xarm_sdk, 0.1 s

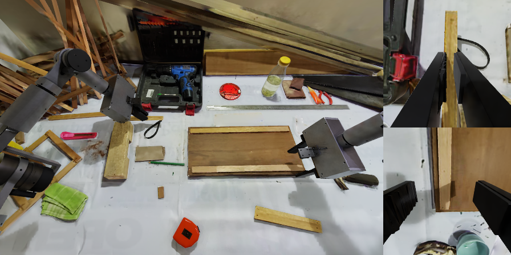R 421 -324 75, 0 15 -99, 100 3 0, 72. L 613 217 55, 2 -45 -89, -100 -5 0, 9. Camera 243 21 611, 50 1 -87, 1 -100 0
right.set_servo_cartesian([420.7, -324.1, 75.0, 179.8, -8.8, 91.8])
right.set_gripper_position(845)
left.set_servo_cartesian([613.4, 217.4, 55.1, -179.9, -26.6, -87.3])
left.set_gripper_position(111)

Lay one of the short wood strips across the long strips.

right.set_servo_cartesian([420.7, -324.1, 75.0, 180.0, -8.8, 91.7])
right.set_gripper_position(848)
left.set_servo_cartesian([613.9, 218.0, 69.5, -180.1, -26.8, -87.0])
left.set_gripper_position(57)
